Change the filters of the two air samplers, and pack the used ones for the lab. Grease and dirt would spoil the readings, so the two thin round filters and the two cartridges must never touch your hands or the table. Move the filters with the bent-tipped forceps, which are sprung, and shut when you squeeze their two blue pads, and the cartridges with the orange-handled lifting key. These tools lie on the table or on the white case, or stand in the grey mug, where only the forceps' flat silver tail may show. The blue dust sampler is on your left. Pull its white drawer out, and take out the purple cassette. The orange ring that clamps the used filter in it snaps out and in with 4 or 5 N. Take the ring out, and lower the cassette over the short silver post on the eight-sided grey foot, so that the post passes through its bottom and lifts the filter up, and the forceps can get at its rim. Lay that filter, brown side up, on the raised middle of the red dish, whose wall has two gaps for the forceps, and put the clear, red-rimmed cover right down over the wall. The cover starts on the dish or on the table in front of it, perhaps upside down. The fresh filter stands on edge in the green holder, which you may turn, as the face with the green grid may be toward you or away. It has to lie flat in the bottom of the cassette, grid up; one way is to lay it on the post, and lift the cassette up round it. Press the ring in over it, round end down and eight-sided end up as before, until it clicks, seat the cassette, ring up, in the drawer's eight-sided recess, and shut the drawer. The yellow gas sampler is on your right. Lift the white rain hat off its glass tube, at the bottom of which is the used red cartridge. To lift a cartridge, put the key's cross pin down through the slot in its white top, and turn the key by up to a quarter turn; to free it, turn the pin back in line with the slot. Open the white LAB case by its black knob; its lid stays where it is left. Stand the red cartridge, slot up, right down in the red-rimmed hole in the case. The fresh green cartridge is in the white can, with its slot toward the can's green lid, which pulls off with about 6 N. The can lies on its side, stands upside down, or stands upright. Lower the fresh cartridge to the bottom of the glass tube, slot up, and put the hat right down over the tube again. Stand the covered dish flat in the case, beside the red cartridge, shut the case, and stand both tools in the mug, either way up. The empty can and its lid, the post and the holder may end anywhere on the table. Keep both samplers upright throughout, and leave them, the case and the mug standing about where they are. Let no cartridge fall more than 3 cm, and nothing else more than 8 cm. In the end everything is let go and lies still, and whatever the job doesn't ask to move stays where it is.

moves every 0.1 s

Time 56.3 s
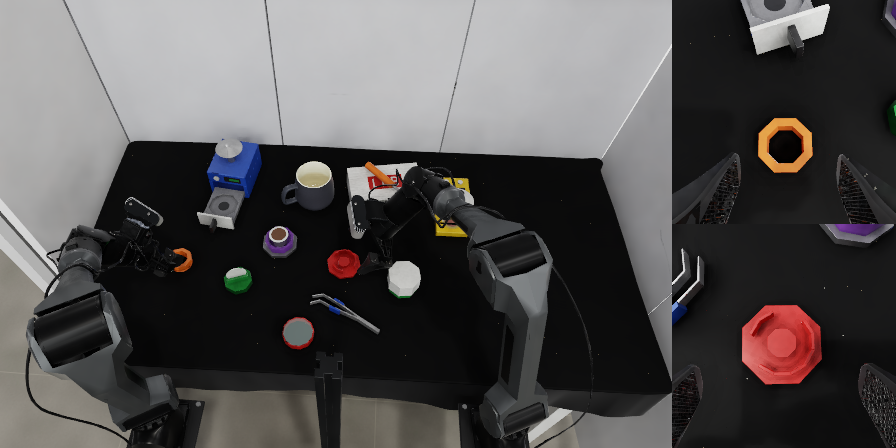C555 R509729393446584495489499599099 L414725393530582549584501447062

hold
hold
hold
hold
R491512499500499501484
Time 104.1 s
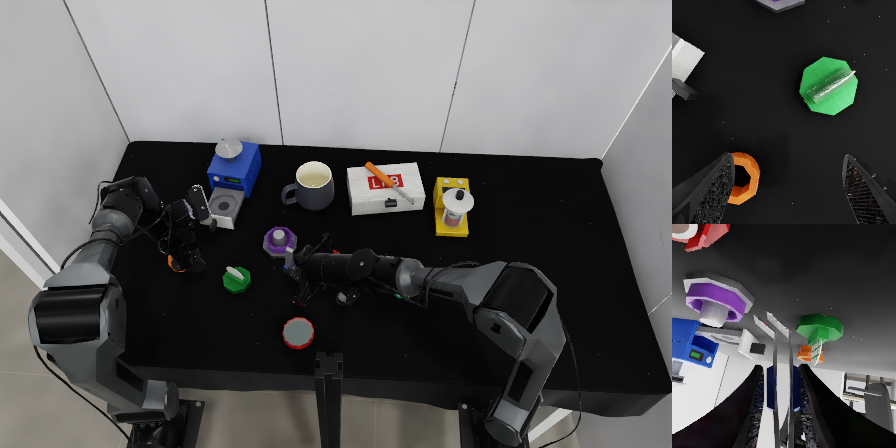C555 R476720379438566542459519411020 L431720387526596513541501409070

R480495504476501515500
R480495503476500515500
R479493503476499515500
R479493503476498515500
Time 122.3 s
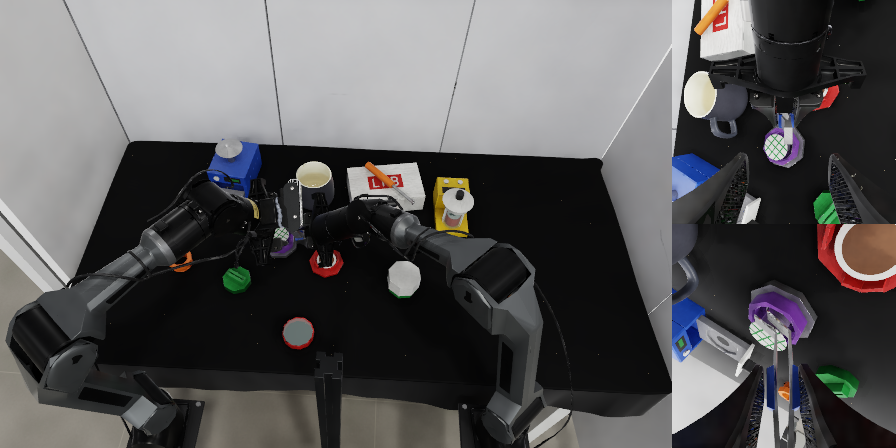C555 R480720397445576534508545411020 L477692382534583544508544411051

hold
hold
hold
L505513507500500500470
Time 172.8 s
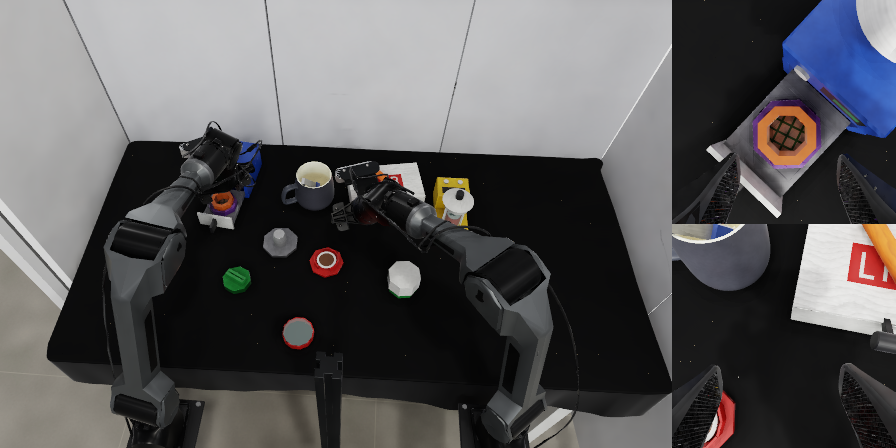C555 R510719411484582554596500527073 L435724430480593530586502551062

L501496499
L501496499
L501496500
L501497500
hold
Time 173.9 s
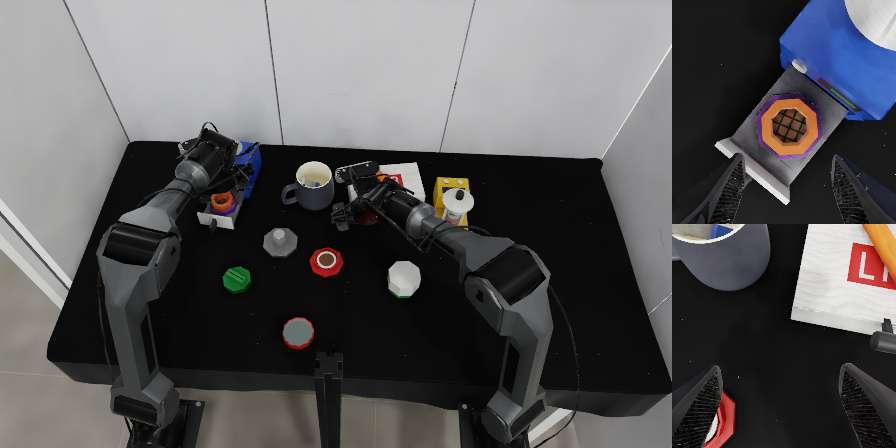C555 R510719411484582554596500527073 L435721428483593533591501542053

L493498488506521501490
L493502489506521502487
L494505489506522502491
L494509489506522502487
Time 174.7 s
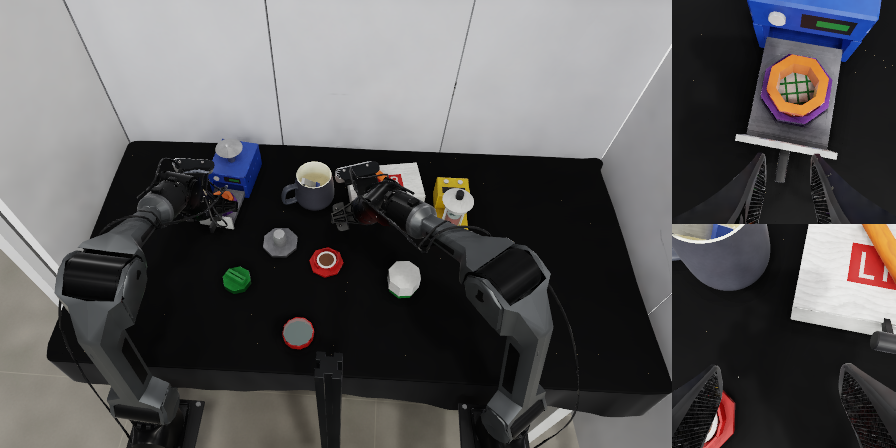C555 R510719411484582554596500527073 L432725419501589546600500496028

L494524489507521502500
L497529496505514501500
L499534503503507501500
L501525510
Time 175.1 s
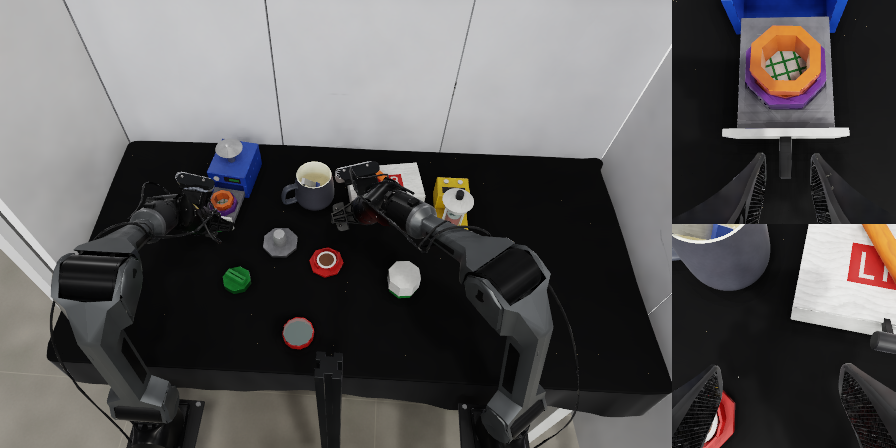C555 R510719411484582554596500527073 L431734417510586549597502477028

L501518513
L503509520
L506504528
L507503532
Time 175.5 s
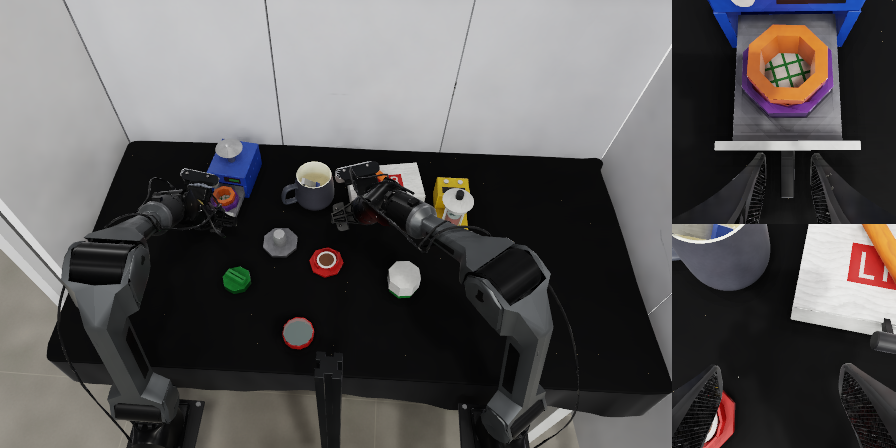C555 R510719411484582554596500527073 L433736423510587549598501478028

L507503532
L507503532
L507503532501500500500
L507503532
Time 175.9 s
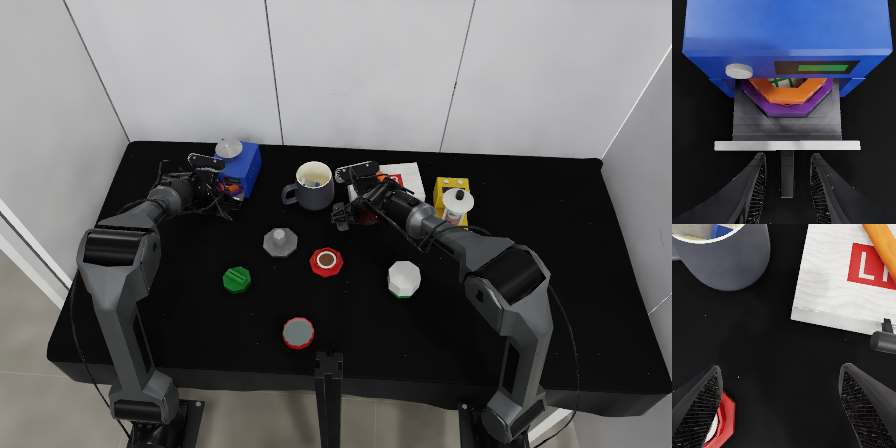C555 R510719411484582554596500527073 L435736433510586549598501478028

L507503532
L505503524
L503504516
L502504510
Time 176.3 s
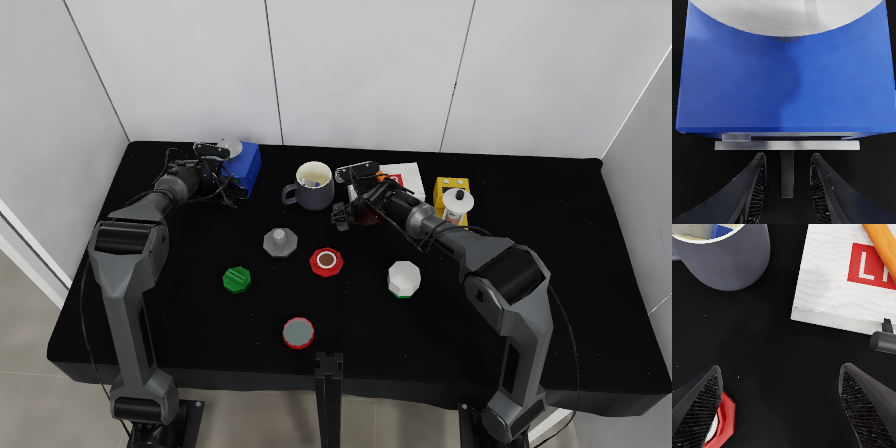C555 R510719411484582554596500527073 L436736440511586550598501478028

L502505509
L502505507
L501504507
L501503507
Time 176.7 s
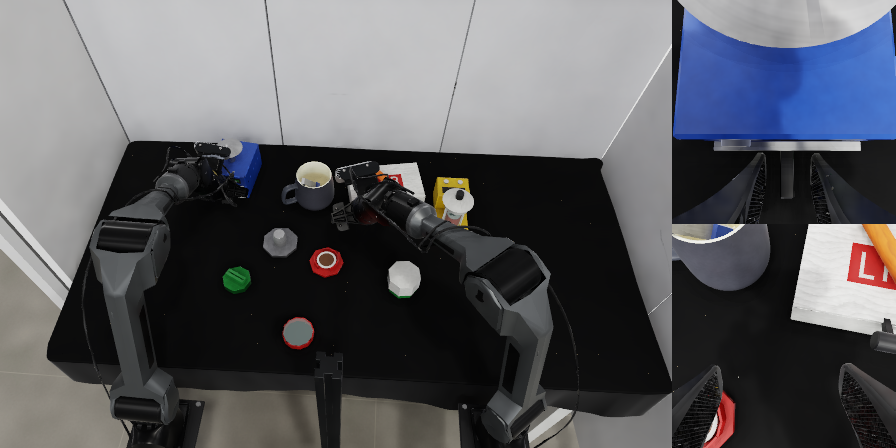C555 R510719411484582554596500527073 L437737441510587548598500478028

L502503507
L501503507
L501503507
L498495494
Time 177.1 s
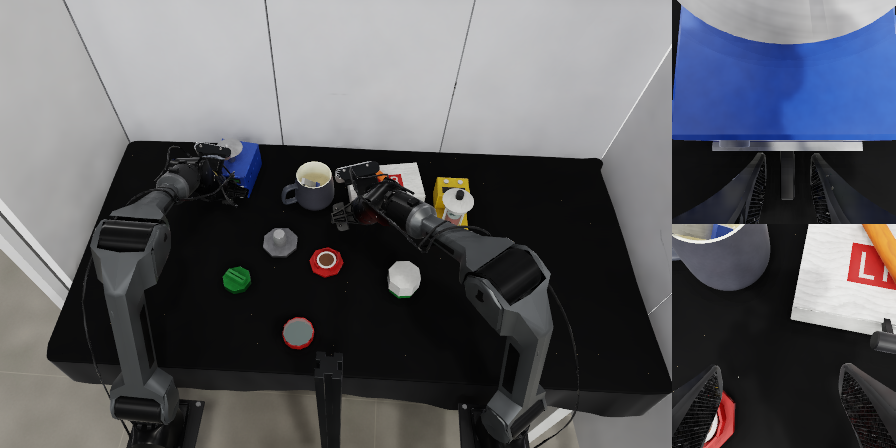C555 R510719411484582554596500527073 L437737441510587548598500478028

L496486481
L493479469
L491476462
L492485473
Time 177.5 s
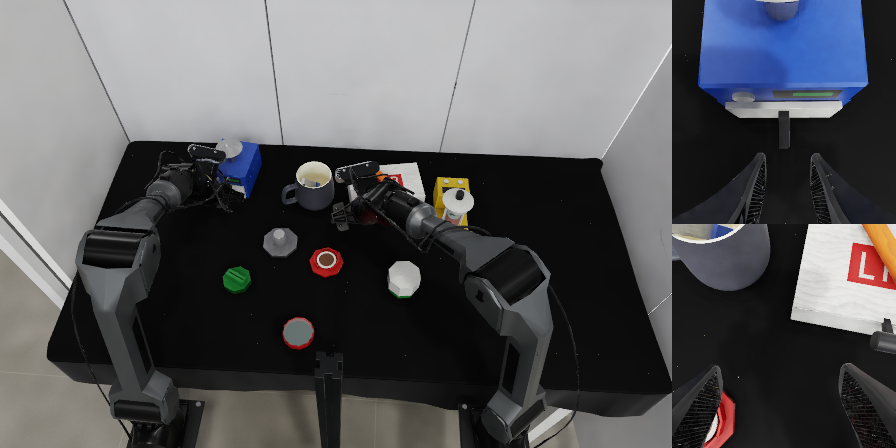C555 R510719411484582554596500527073 L435730433510586551597502478028

L494494484
L496501491
L497502493
L497501494
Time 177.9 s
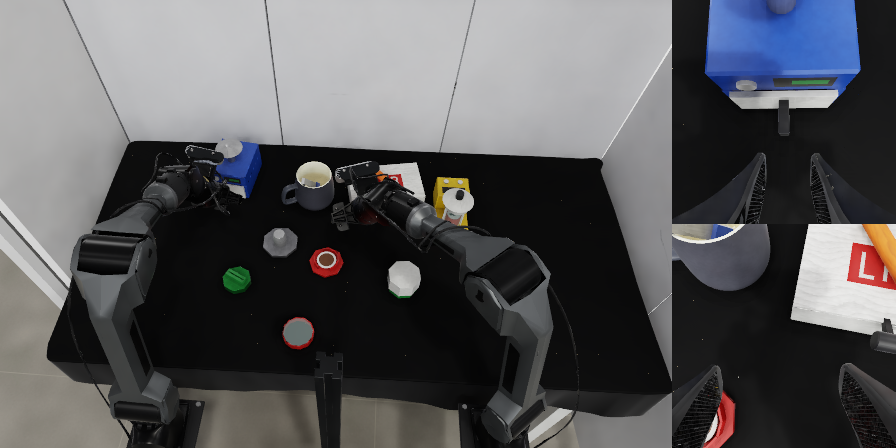C555 R510719411484582554596500527073 L435729431510586551597502477028

L496501495
L497501495
L499501496
L500501497
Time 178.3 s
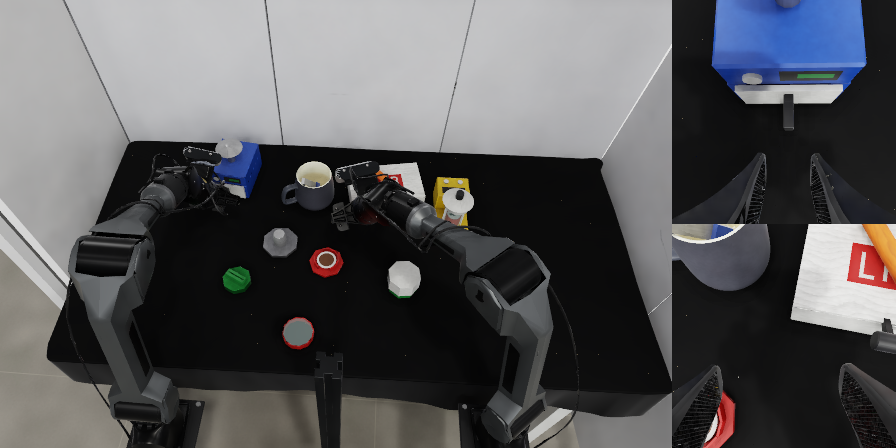C555 R510719411484582554596500527073 L434729430510586550597502478028

hold
hold
hold
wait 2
R494502486498496499506
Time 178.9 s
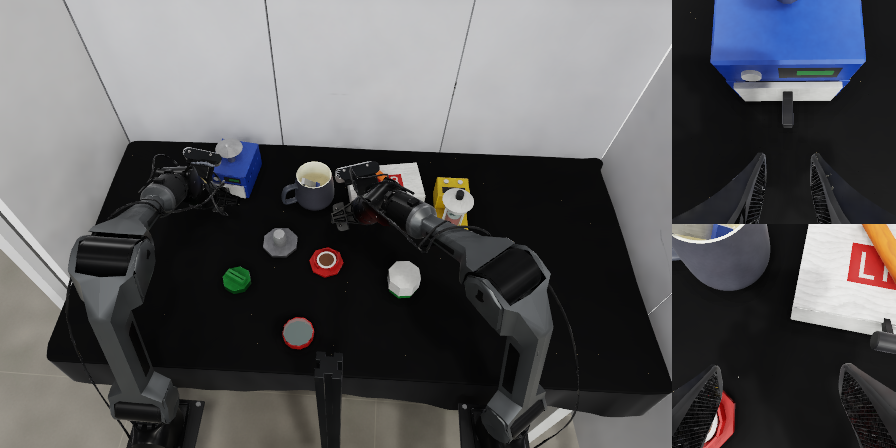C555 R510719411484582554596500527075 L434729430510586550598501478028

R488504473497492497506
R483506461495489496500
R486503469496491497500
R487503468496491498507
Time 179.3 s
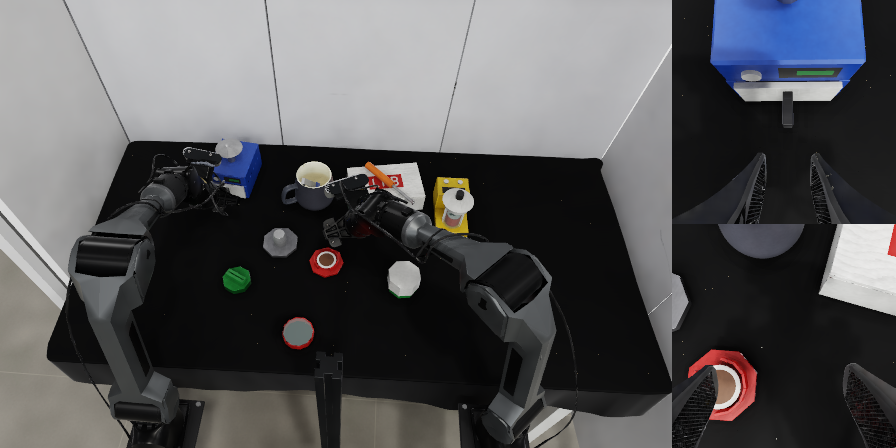C555 R506721402482585550593499536081 L434729430510586550598501478028

R486504464496490498507
R483505458495488497500
R487503468496491498500
R487503468496491498506
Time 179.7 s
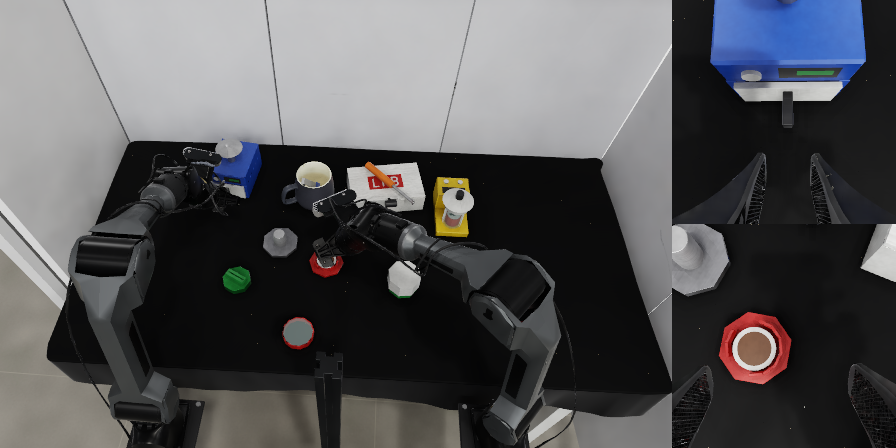C555 R501722392479587544589498545087 L434729430510586550598501478028

R486504464496490497506
R483505457495488496500
R489503468497492497500
R489503468496492498507
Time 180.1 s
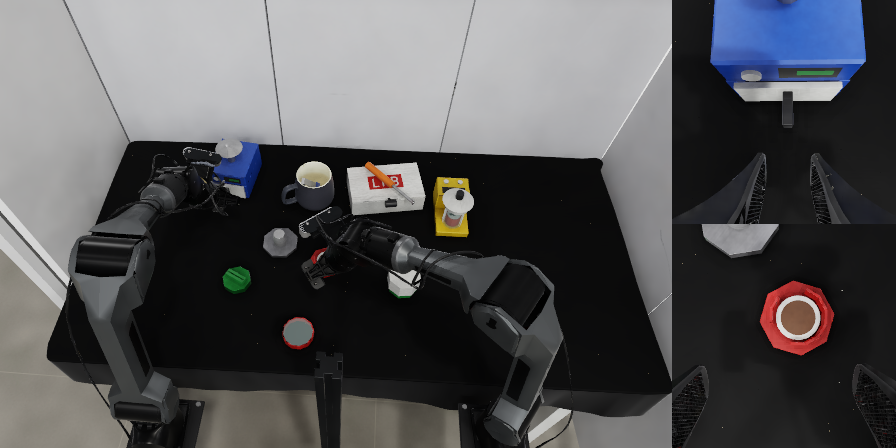C555 R495724381478590538584497554093 L434729430510586550598501478028

R487504465496491498507
R484505458495488497500
R489504468496491497500
R490504468496491497500
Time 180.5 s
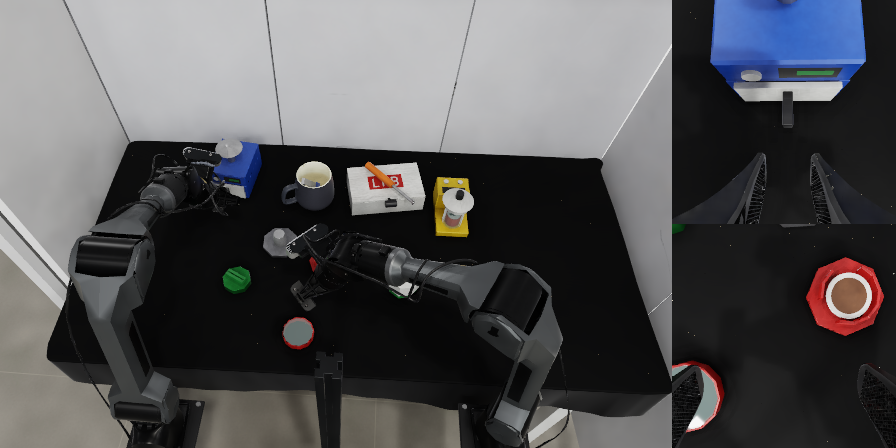C555 R490725371477592532578498563097 L434729430510586550598501478028

R488504464496490497500
R486505460495489497500
R490505468496491497500
R493505473496493497500
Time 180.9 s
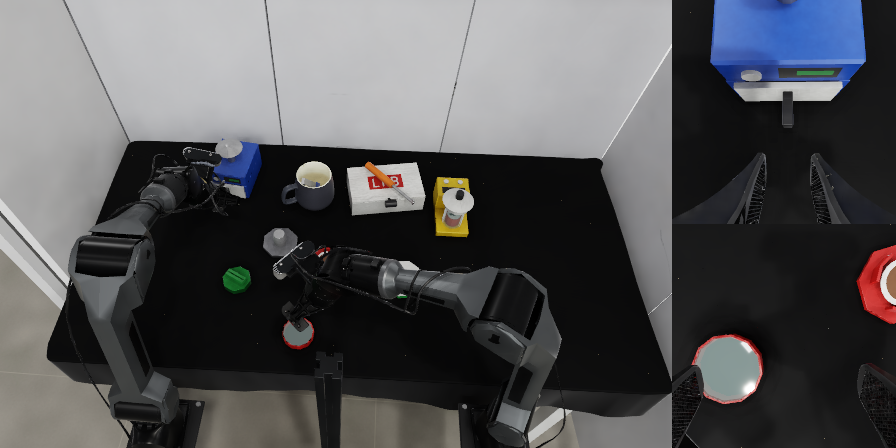C555 R486726361476593527571499570097 L434729430510586550598501478028

R494505476497493497500
R493505477497494497500
R493505479497494497500
R494505482497495498500
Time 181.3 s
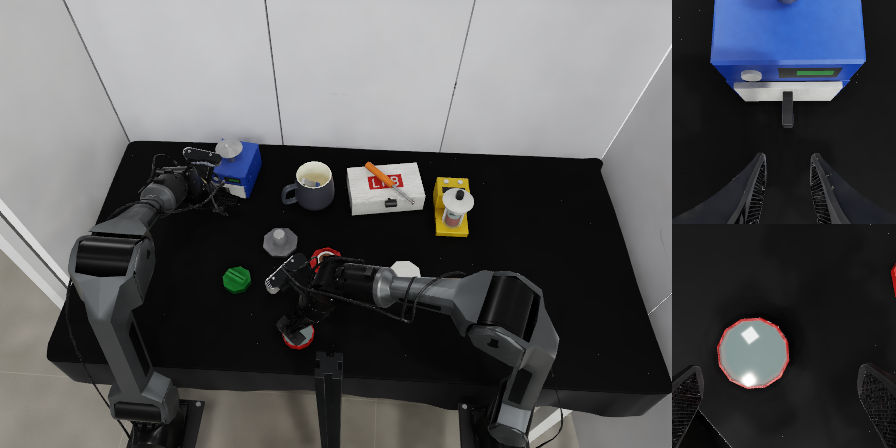C555 R484727355476594523567499574097 L434729430510586550598501478028

R495503485498496498500
R496503487498496499500
R496503488498497499500
R496503488498497499500
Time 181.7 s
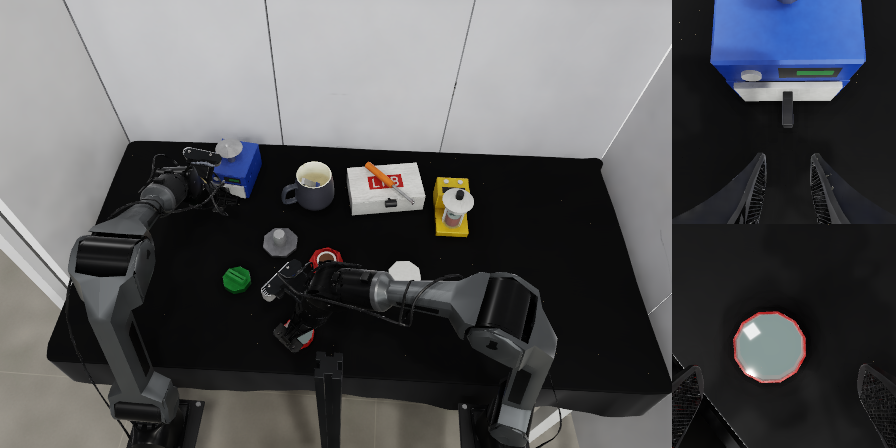C555 R482727352476595521565499576097 L434729430510586550598501478028

R496503488498497498500
R497502491498497499500
R498501493
R499501495
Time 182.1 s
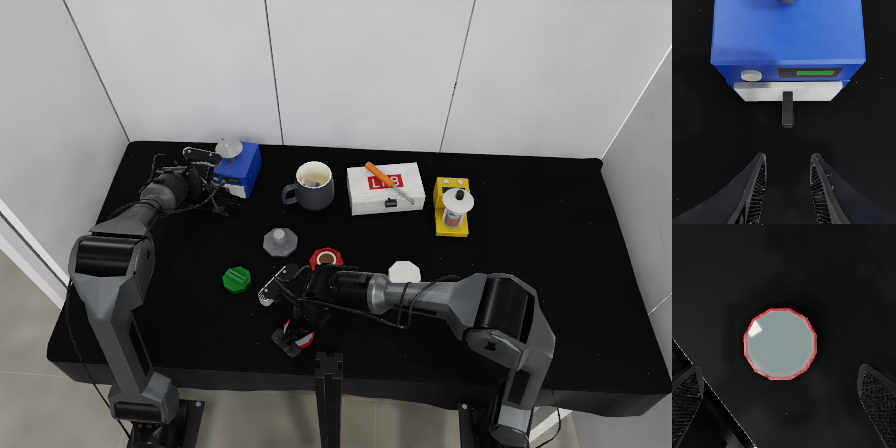C555 R481728350476595520564500577097 L434729430510586550598501478028

R500501496
R500501496
R500501496
R500501497
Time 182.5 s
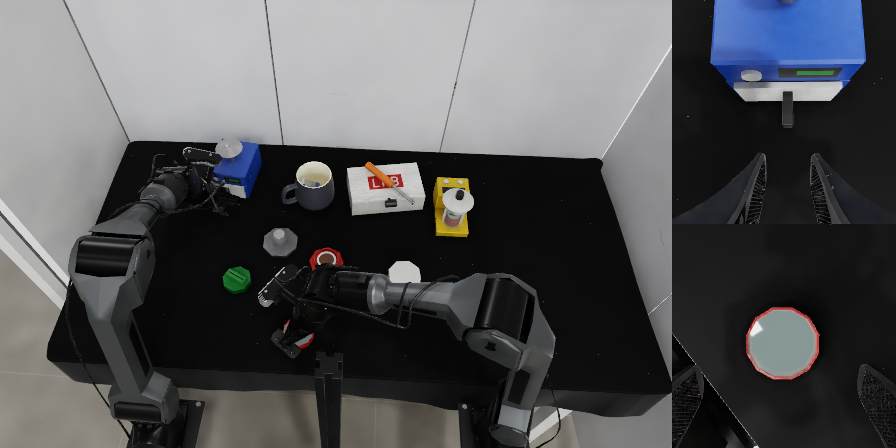C555 R481728350476595519563500578097 L434729430510586550598501478028

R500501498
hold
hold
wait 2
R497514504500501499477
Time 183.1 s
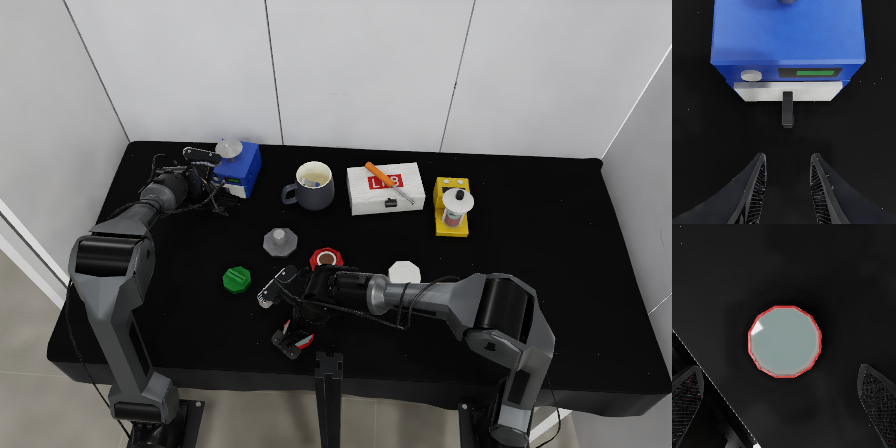C555 R481728349477596518563500578092 L434729430510586550598501478028

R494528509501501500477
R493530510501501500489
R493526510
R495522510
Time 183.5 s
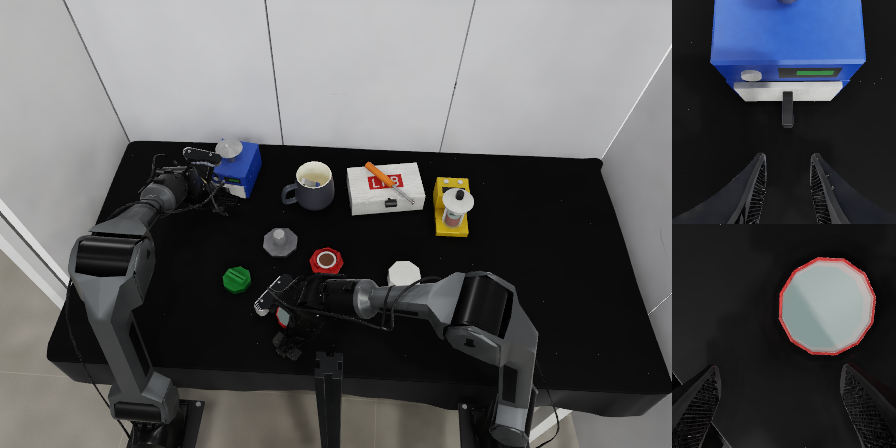C555 R479737350478596518562499579075 L434729430510586550598501478028

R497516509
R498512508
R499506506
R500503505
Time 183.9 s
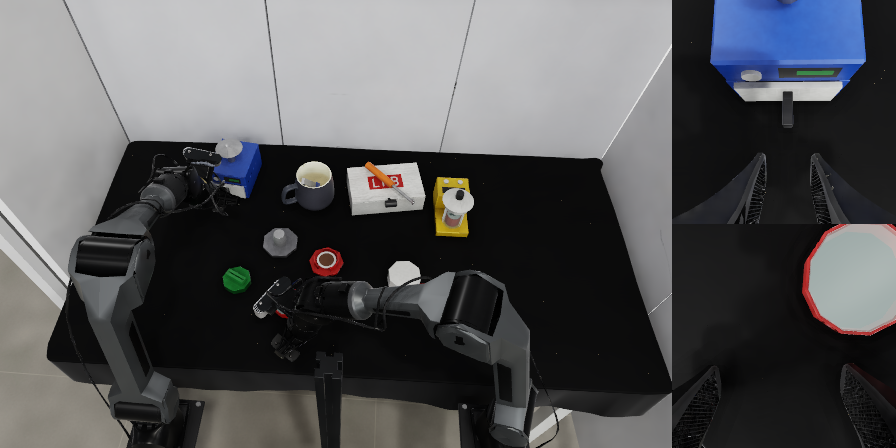C555 R478741351478596518562499579075 L434729430510586550598501478028

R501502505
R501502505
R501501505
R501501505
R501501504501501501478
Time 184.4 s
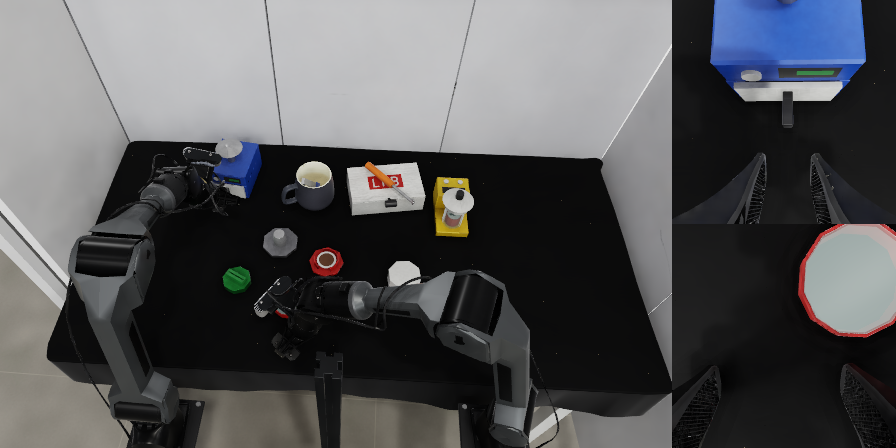C555 R478741352478596519562499578070 L434729430510586550598501478028

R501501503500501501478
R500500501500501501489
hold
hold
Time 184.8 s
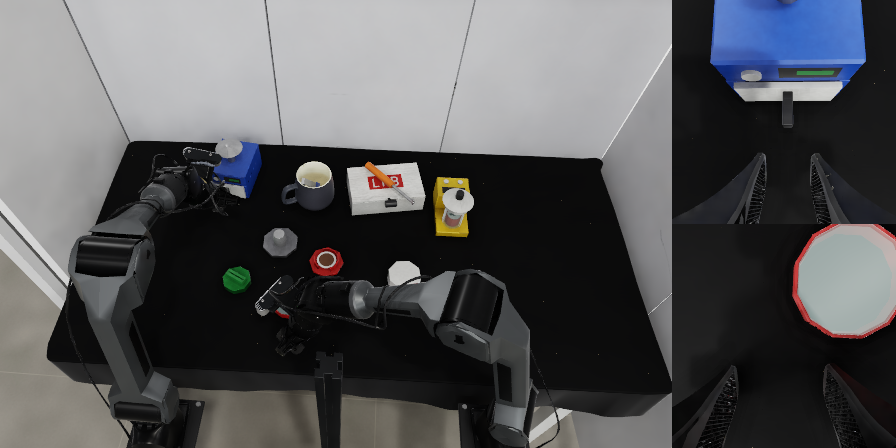C555 R478741352477595519563500578053 L434729430510586550598501478028

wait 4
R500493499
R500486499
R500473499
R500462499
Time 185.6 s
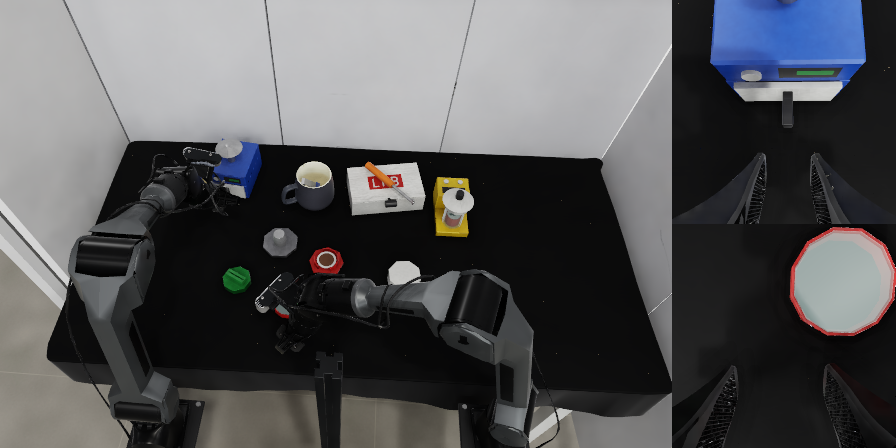C555 R479739352477595520564499577053 L434729430510586550598501478028

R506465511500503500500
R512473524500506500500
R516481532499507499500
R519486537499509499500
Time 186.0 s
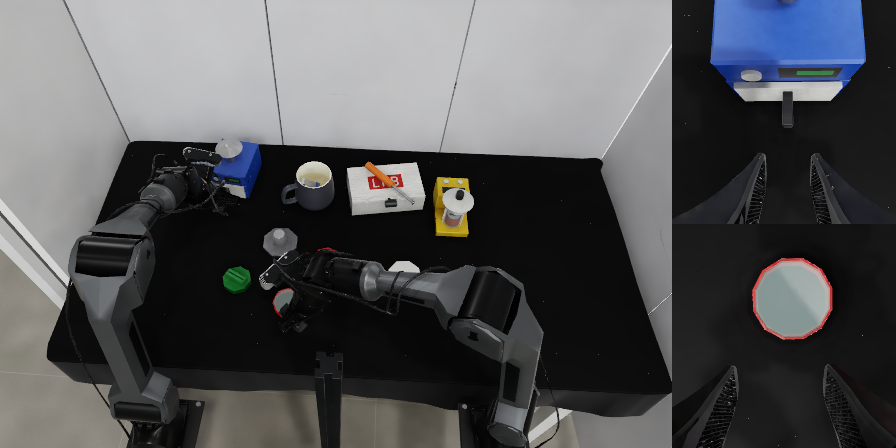C555 R482730360478595521569500572053 L434729430510586550598501478027

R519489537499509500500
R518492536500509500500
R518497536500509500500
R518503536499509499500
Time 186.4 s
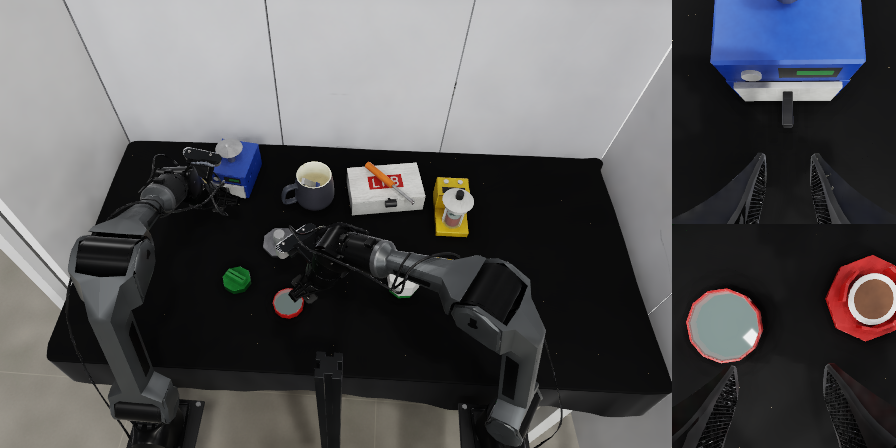C555 R487727371480595524576500565053 L434729430510586550598501478027

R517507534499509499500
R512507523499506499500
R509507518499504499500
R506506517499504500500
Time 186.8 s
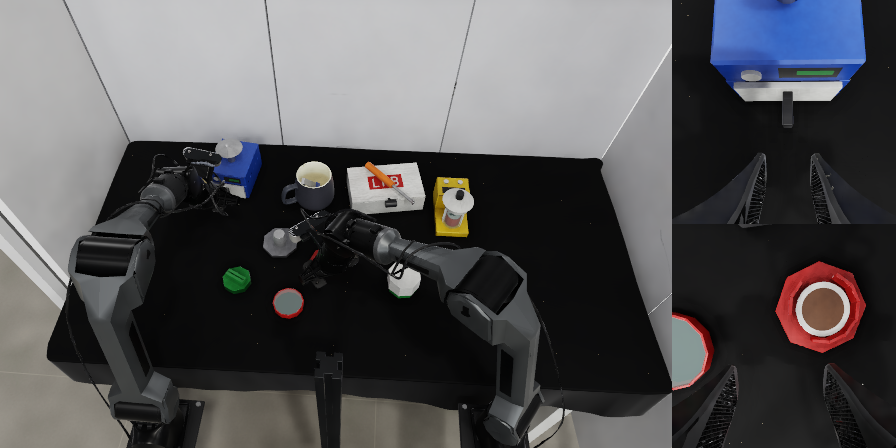C555 R493730381483595525582499557053 L434729430510586550598501478027

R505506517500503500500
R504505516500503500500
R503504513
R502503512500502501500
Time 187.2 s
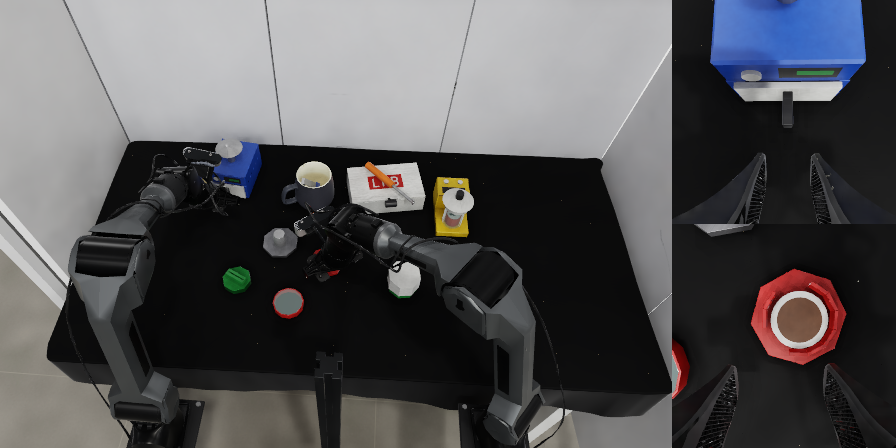C555 R495732384485596525584499554053 L434729430510586550598501478027

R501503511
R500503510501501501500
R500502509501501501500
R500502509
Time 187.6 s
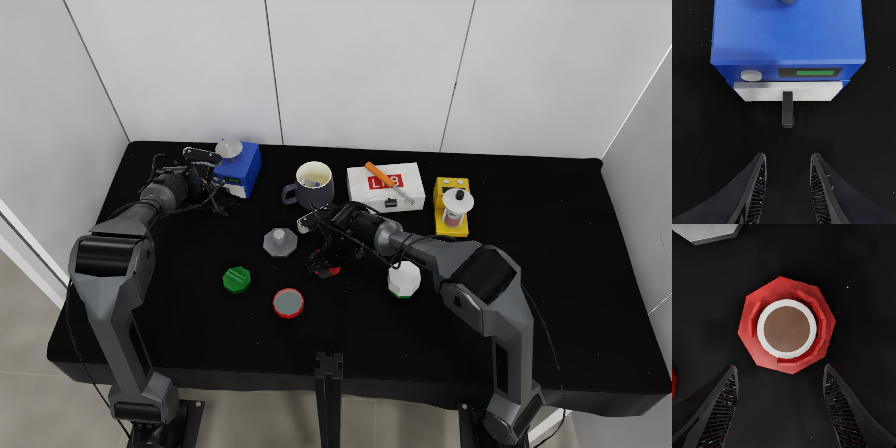C555 R496734387485596525585500552053 L434729430510586550598501478027

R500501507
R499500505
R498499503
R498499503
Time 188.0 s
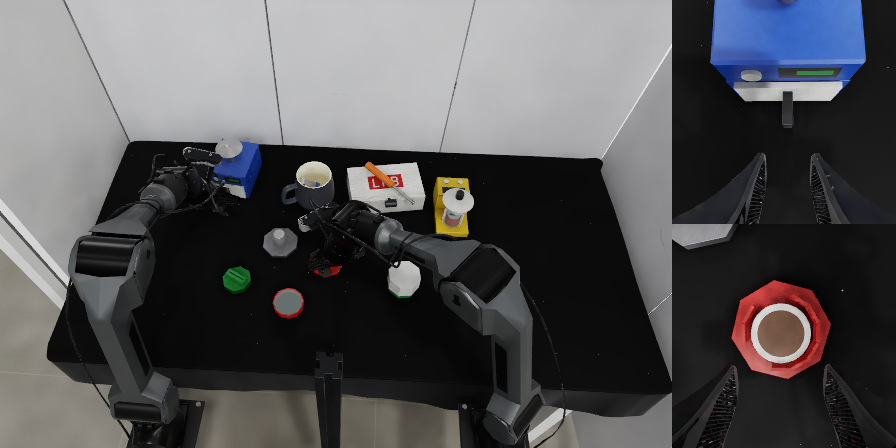C555 R496734388485595526586500551053 L434729430510586550598501478027

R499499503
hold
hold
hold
